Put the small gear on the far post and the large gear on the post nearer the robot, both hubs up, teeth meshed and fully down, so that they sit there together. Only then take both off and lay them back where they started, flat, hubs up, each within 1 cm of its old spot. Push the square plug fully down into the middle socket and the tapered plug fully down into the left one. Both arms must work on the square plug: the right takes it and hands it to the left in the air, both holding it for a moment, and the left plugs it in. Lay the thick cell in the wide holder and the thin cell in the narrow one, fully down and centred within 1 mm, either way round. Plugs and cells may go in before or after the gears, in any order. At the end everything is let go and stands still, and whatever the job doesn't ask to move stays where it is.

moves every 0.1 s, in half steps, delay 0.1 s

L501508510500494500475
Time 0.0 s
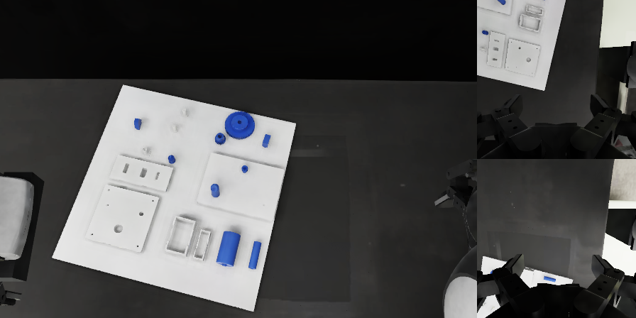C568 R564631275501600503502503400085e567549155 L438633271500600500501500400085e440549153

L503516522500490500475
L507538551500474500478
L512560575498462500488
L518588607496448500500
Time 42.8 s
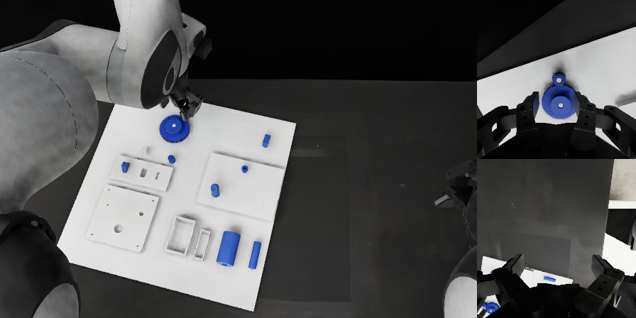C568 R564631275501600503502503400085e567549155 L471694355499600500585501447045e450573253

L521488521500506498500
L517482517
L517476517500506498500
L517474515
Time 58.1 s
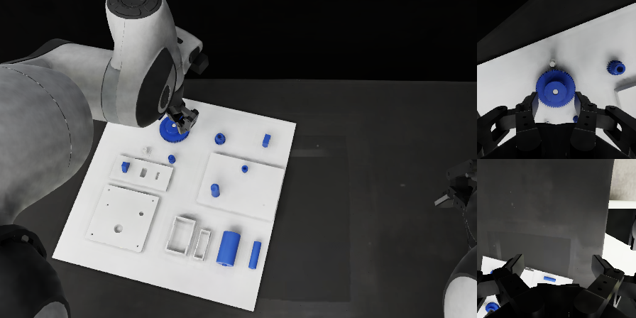C568 R564631275501600503502503400085e567549155 L468695348500600500583500444046e450569250

L500532504
L502528508
L501522512
L501514512
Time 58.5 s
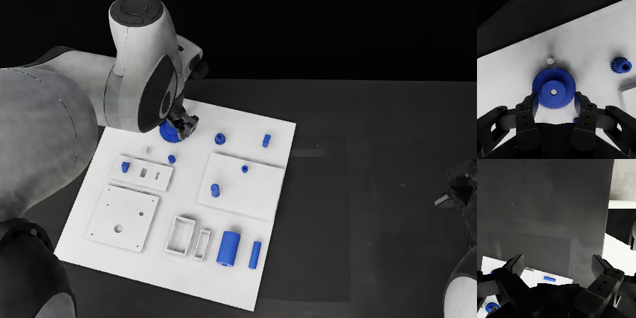C568 R564631275501600503502503400085e567549155 L468700346499600499583500444046e450570251

L501506514
L503502514
L503502514
L503502514
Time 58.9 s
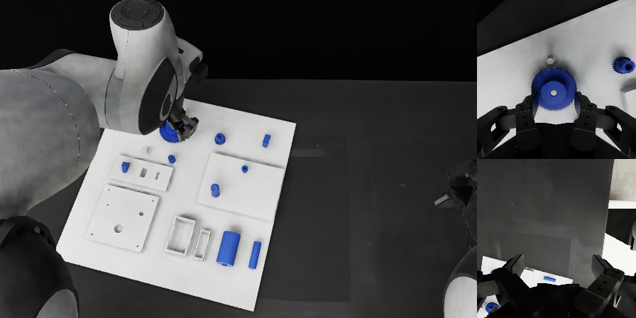C568 R564631275501600503502503400085e567549155 L468700347499600499583500444046e450571252

L501502512
L502502508
L502502506
hold
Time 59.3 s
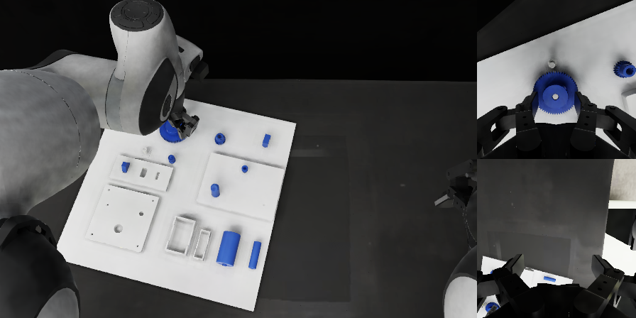C568 R564631275501600503502503400085e567549155 L468700348500600501583501444046e450571252

hold
hold
hold
hold
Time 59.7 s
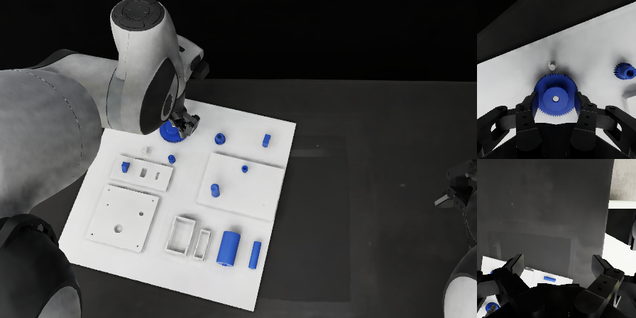C568 R564631275501600503502503400085e567549155 L468700348500600501583501444046e450571252

hold
L498500498498500500460
L498498498498500500460
L498498498498500500460
L500496498498500500466
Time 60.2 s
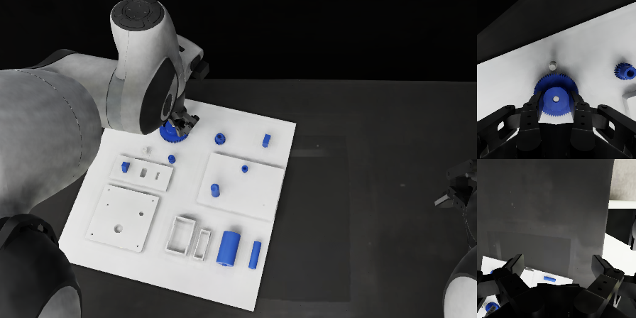C568 R564631275501600503502503400085e567549155 L468700349500600501583501444031e450571252

L500490496498500500469
L500480496498500500469
L498458496498500500469
L498438496
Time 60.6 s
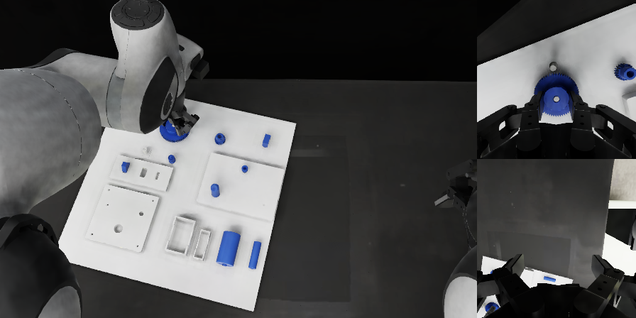C568 R564631275501600503502503400085e567549155 L468700349500600501583501444031e450571252

L518420497
L536410498
L580424501
L616446499
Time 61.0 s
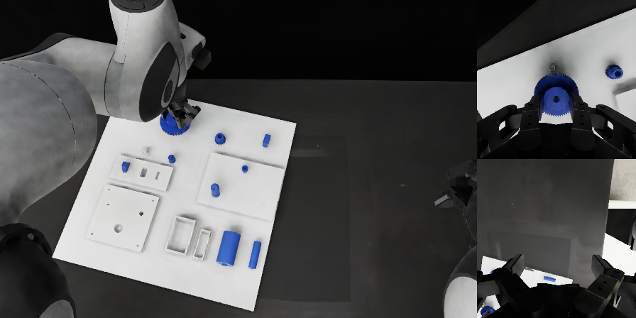C568 R564631275501600503502503400085e567549155 L472691350500600501582501443031e452569250

L643478494
L653502495
L630532502
L602554508
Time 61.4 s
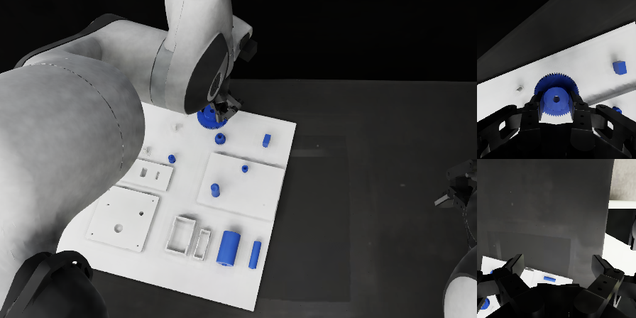C568 R564631275501600503502503400085e567549155 L495688349500600502582501442031e459570249

L555568511498494502490
L521572513498494502490
L499558514
L493542516
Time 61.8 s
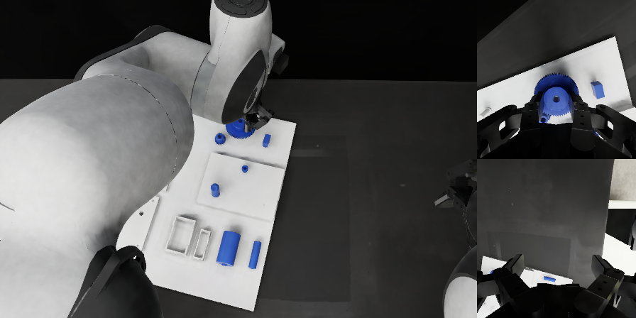C568 R564631275501600503502503400085e567549155 L502698349500600499582500443031e463577253

L495522514
L497506512
L497500510
L496500508
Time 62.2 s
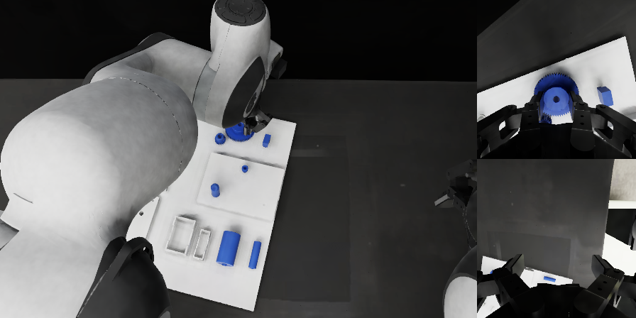C568 R564631275501600503502503400085e567549155 L502701350500600499582500443031e464579254

L496500508
L496500508
L496500506
hold
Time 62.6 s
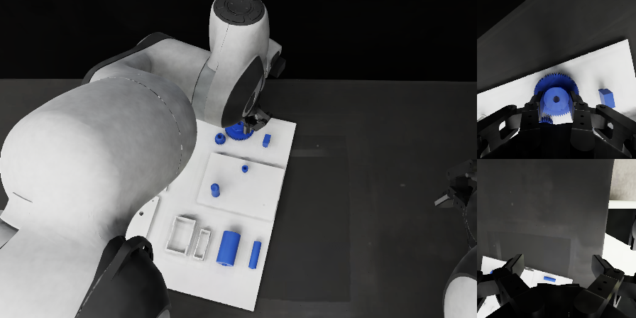C568 R564631275501600503502503400085e567549155 L502701350500600500583500445031e464579254

hold
hold
hold
hold
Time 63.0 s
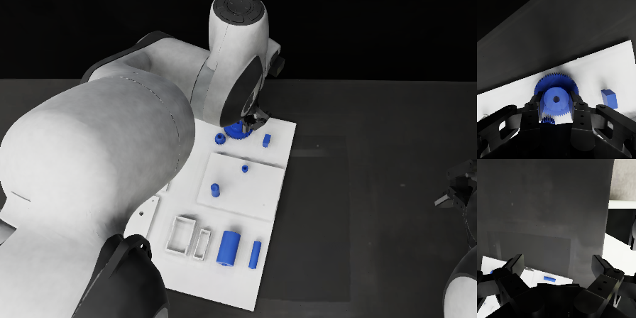C568 R564631275501600503502503400085e567549155 L501701351499600500583501445031e463579255

hold
R500500500500500500475 L502500498500500500516
R500500500500500500475 L502498498500500500516
R496506508500496502478 L500496498500500500516
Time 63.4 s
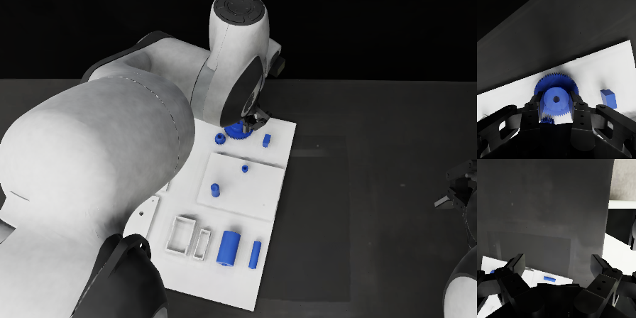C568 R564631275501600503502503400073e567549155 L502701351500600500583501445038e463579255

R491512514498494502487 L500492500500500500509
R480526529496486506500 L494470498
R471536542494480508500 L490448495
R460550562493472512500 L471418480502502496500
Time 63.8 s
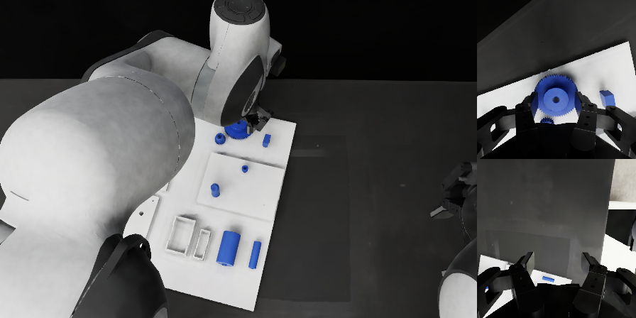C568 R562633276500600502506502400060e567547159 L502700352500600501583501445047e462578254

R453558575491468514500 L450390465504504496500
R445568587487464515500 L421374439506506492500
R440574597485460517500 L401366418509508490500
R435582608485456519500 L384376399511510489500
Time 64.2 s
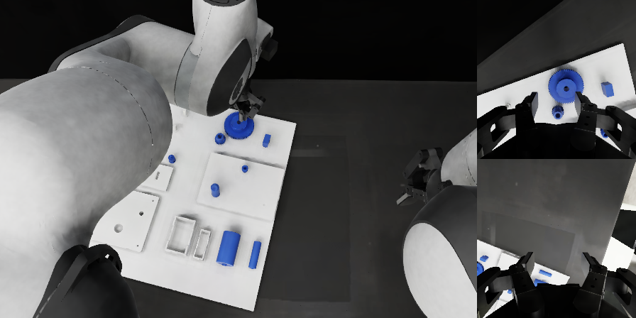C568 R555642285494600496523498403060e568543174 L494685352502600506583502444047e458569247

R435590616485454519500 L376390387513510485500
R433596622483452519500 L375422378513510485500
R430600626483450519500 L377450377513510485500
R428604632483448519500 L389474381513510485500
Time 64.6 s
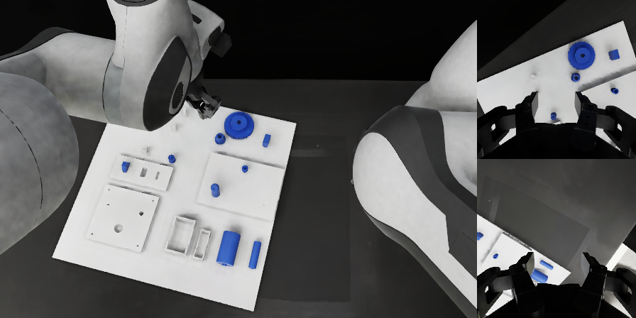C568 R546654298487598486546494411060e565542199 L476672342508599514580502441047e449555234

R426606634483446521500 L400488390513510487500
R426606634483446521500 L421492405511508489500
R426606630481446521500 L441492420509506490500
R426602626483448521500 L467490440506504492500
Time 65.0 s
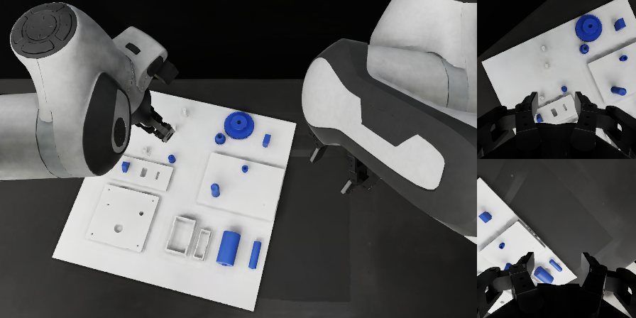C568 R536668314483595475568493427060e559549225 L462672332514597519578501438047e444549224

R427598622483450521500 L485490455504504494500
R431592616483452519500 L496490464
R435588610483456519500 L500492470
R442580603485460519500 L500492474
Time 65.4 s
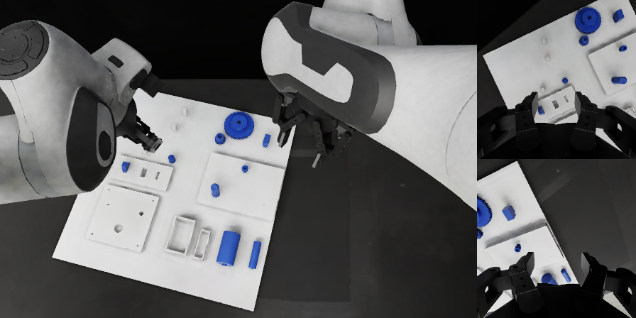C568 R525681328484592463584494447060e554564247 L461671330515597520577501437047e443547221

R450576597487462517500 L498494474
R461566586489468515500 L495494478
R467556578491472512500 L497494484
R478544563493478510500 L497496490
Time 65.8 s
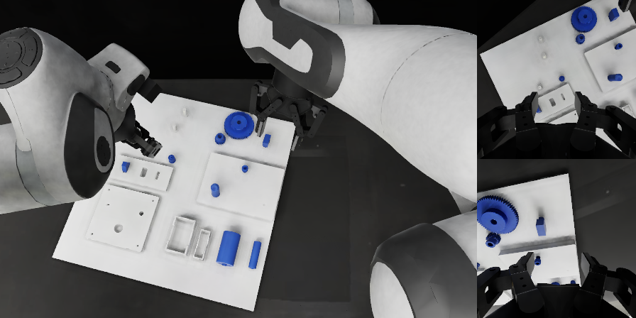C568 R518690338483588455592498461060e551580260 L461670327517597520577500436047e443546219

R485532551496482506500
R494520538498488504500
R498512526500492502500 L500502504
R503506518500494502500 L500502506
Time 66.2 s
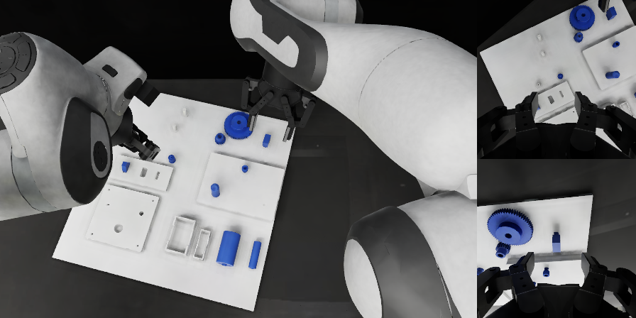C568 R516694342484587453594499466060e550589265 L460670326517596520577500436047e443546218

R503504512 L500502506
R503504510 L500502506
R504506508 L500502506
R504508508 L500502506
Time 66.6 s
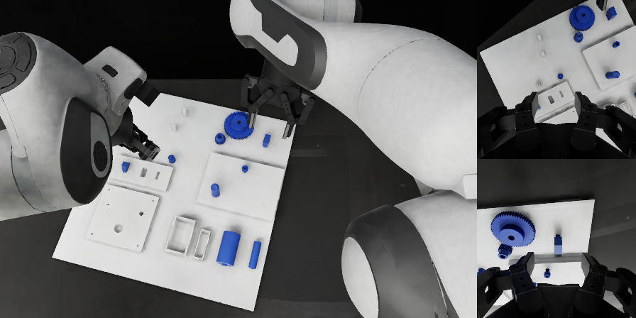C568 R516693343484587453595499467060e550591266 L460670326517596520577500436047e443546218

R502506504 L500502506
R502504502 L500502506
L502502506
L502502504
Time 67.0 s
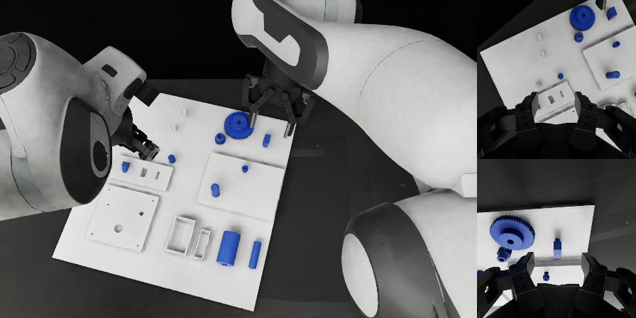C568 R516695344484587452595500468060e550593267 L460670326517596520577500437047e443546218

L502504504
L502504502
L502504502
hold
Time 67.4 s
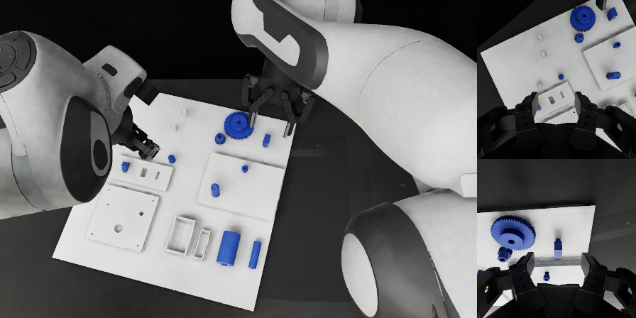C568 R516695344484587453595500468060e550593267 L460670327517596520577500437047e443546218

hold
hold
hold
hold
R500498498500500500468
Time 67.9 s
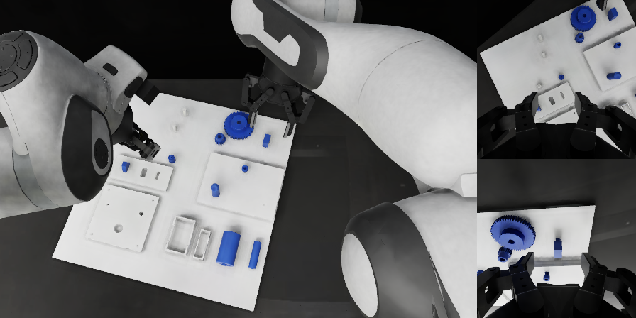C568 R516695344484587453595500468060e550593267 L460670327517596520577500437047e443546219

R500498498500500500468
R502502500500500500471
R502506500500500500480
R502516500500500500490
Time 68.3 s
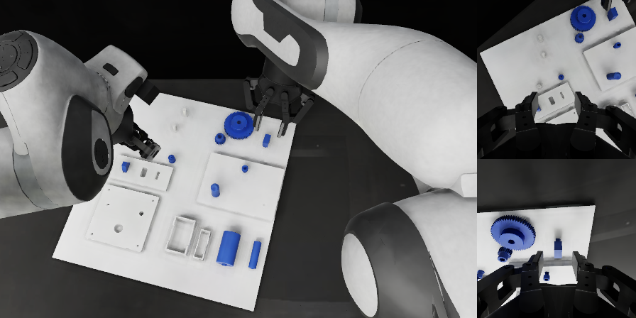C568 R516695344484587453595500468029e550593267 L460670327517596520577500436047e443546218

R502526500
R502536500
R500544502
R500542504
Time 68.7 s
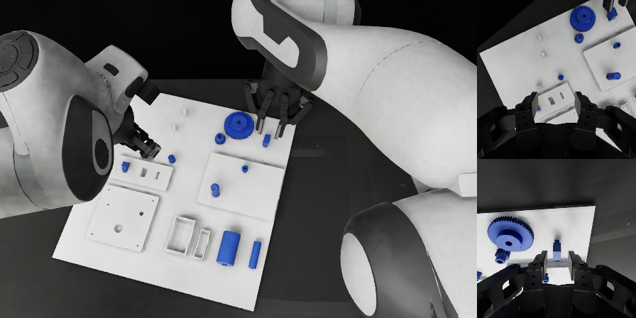C568 R517697343485586451595499469028e550594267 L461670327517596520577500436047e443546218

R500538508
R499526510
R497518512
R497512512
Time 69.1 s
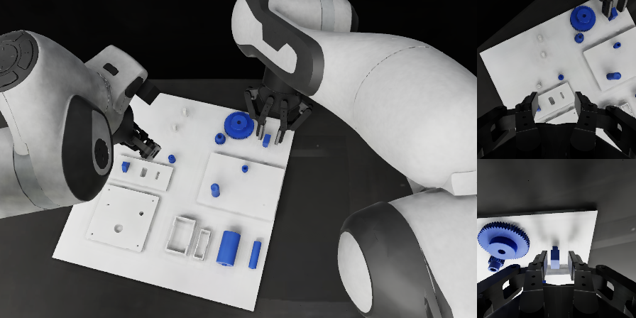C568 R517700342485586451595499469028e550596268 L460670327517596520577500436047e443546218

R497512514
R497512514
R497512512
R497510510
R498508508
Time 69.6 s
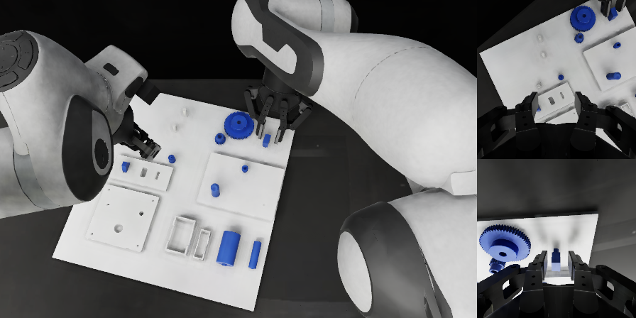C568 R517701344484586452595500468028e550596268 L461670327517596520577500436047e443546218

R498506504
R498502504
hold
hold
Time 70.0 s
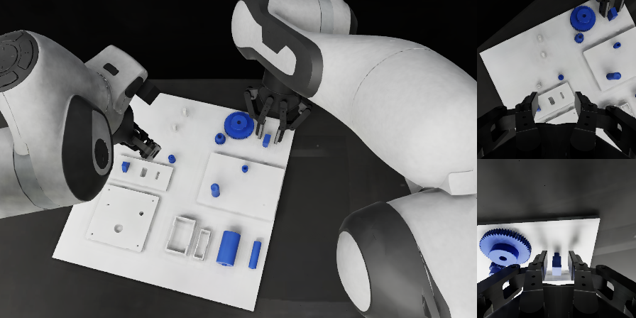C568 R516702344484587453595500468028e550596268 L461670327517596520577500436047e443546218

hold
hold
hold
hold
R502500498498500500472 L500498498500500500483
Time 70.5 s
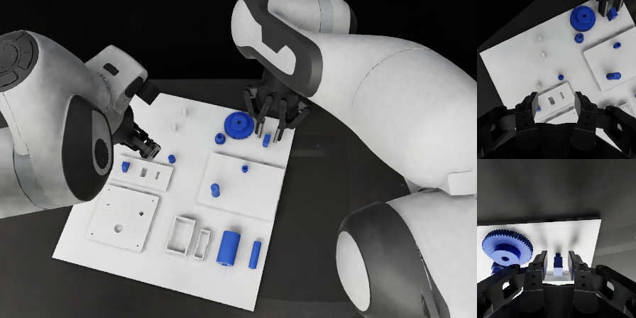C568 R516702344484587453595500468028e550597268 L461670327517596520577500436047e443546218

R502498498498500500472 L500498498500500500483
R502496498498500500475 L500498498500500500486
R502496496498500500485 L500498498
R500490496498500500489 L500498498
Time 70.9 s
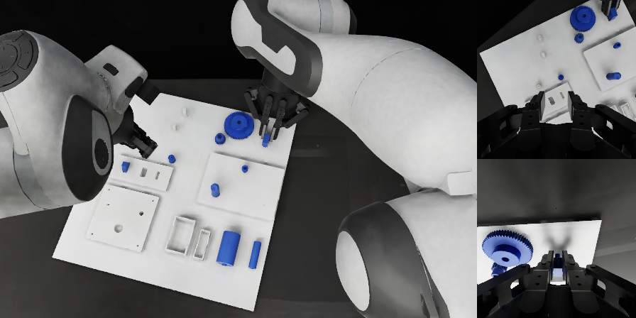C568 R516702345484587453595500468011e550597268 L461670327517596520577500436030e443546218

R500484496498500500489 L500500498
R475462486500506500489
R451440477500512500490 L502504496
R407422454500526498490 L509512488
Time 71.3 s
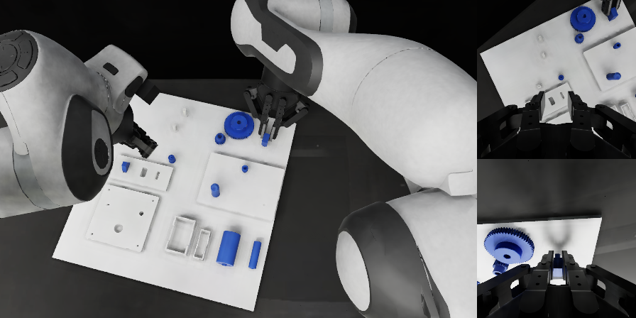C568 R514699345484587453595500468011e549595267 L461670327517596520577500436030e443546218

R372410432500536498490 L517522481
R347424415500542498490 L528532474
R339444404500546496490 L536540470
R359468406500544496490 L540544468
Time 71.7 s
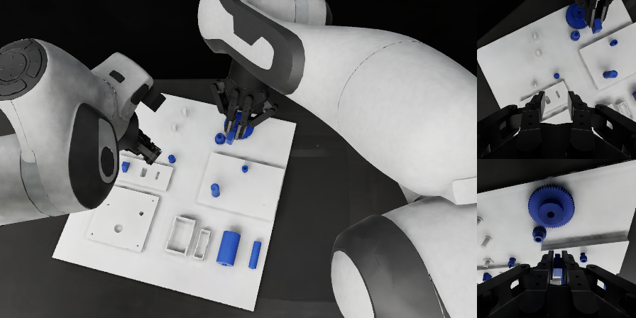C568 R492688338476586456588501453011e545587262 L463673324516597519577500436030e444546218

R381486413500542496490 L542546470
R430494436500532498490 L533542478
R467496456500524498490 L527536486
R498494474500518498490 L516528495
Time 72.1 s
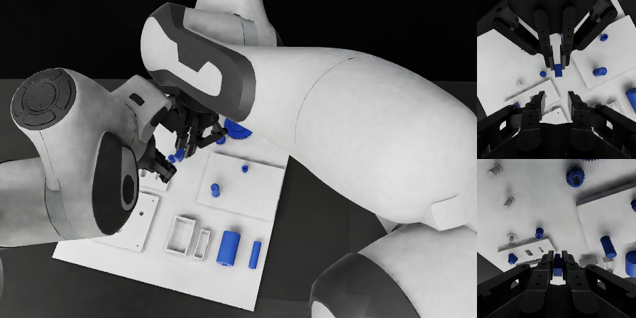C568 R475688328471587460581500442011e540580257 L468678319516597519576500435030e445546218

R509492484500514500490 L512520501
R509490486500512500490 L508514504
R509490488500510500490 L508512506
R507492488500510500490 L508512506
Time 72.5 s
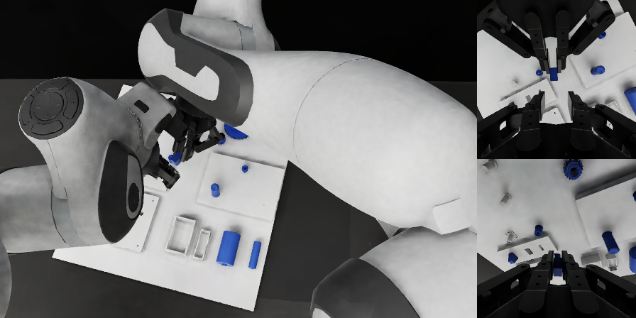C568 R475688328470587460580499440011e540578256 L469679318516597519576501435030e445546219

R505492488500510500490 L508512506
R507494486500508500490 L508512506
R507498484 L504510504
R507502486 L500506504
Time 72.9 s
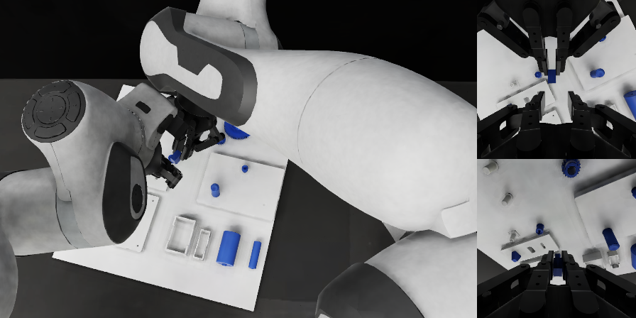C568 R475686328468587462577500437011e541577255 L470680318517597520578500437030e445547220

R502506492 L498500504
R500506498 L498498504
R498504502 L498496504
R496502504 L498496504
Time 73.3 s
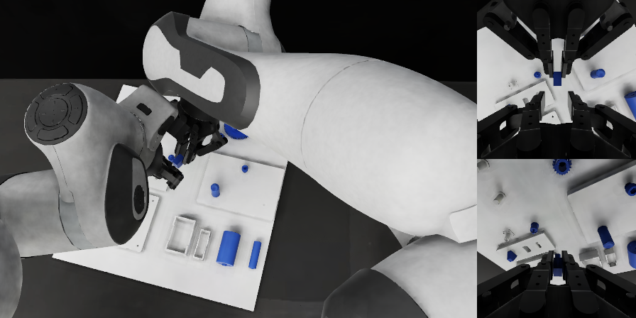C568 R476686326468587461577500436011e541575254 L470681318517597520577500437030e445547221

R496502504 L500496504
R496502504 L500496502
R496502504 L502498500
R498502504
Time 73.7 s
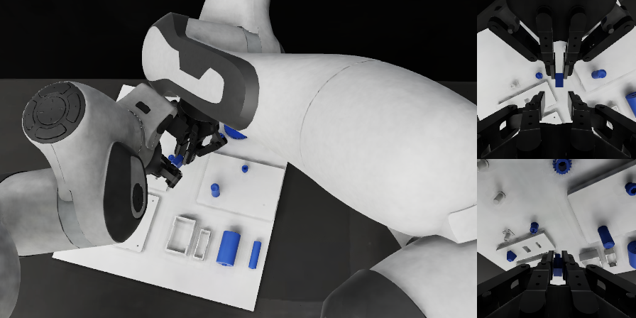C568 R476686326469587461577500436011e541575254 L469680319517596521577500436030e445547221

R498502504
R498500504
R498500504
R498500504 L502502498498500500494
R498502504 L504504496498500500494
L506512498
L510518503
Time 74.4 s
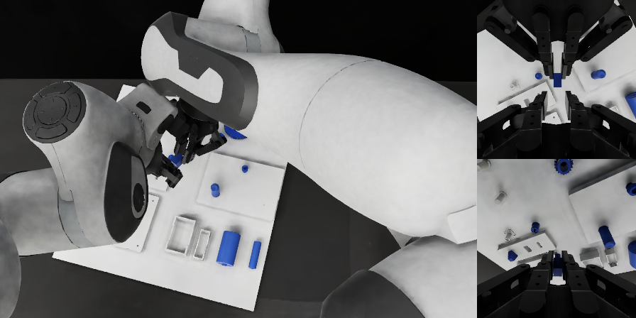C568 R476686326468587462577500436011e541575254 L470680319517596520577500436024e445547221

L512524507
L513528511
L511524515
L511520515
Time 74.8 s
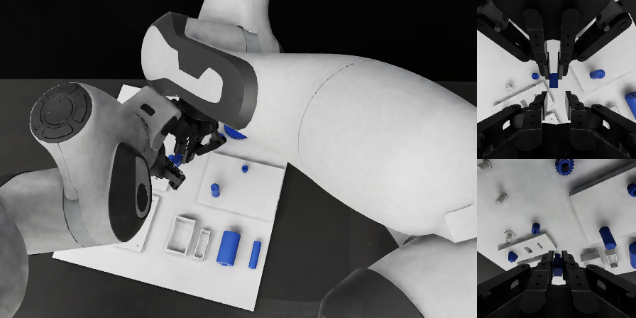C568 R476687327468587462577500436011e541576255 L471683319517597519577499436024e446548223

L507512514
L507508510
L506504508
L506504508
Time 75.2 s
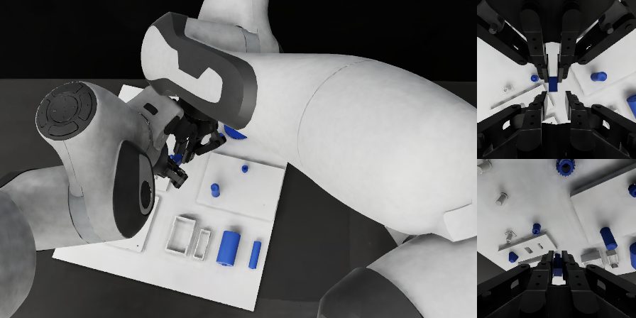C568 R476687327468587462577500436011e541576255 L471684319517597518577498436024e446549225

L504504506
L504504506
L504504504
L504504502
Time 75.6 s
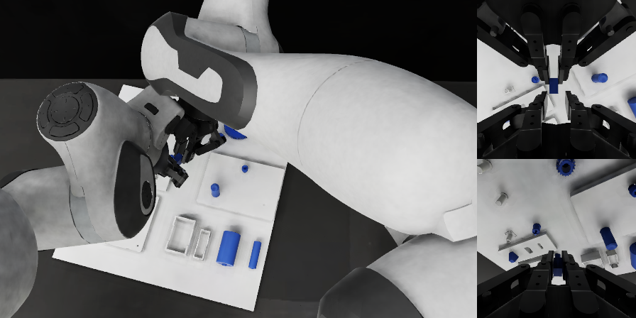C568 R476687327468587462577500436011e541576255 L472684320517597519577499436024e446549225

hold
hold
hold
L496498502
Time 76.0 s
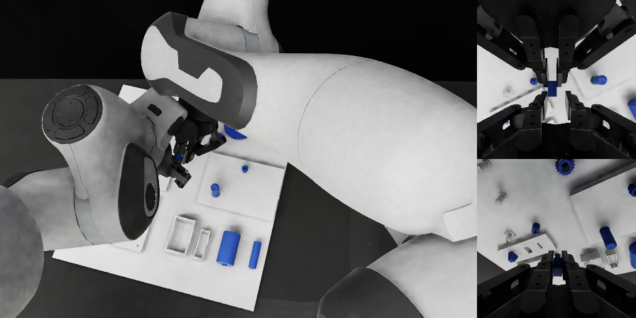C568 R476687327468587461577500436011e541576255 L472685320517596520577499436024e446549225

L496498502
hold
hold
hold
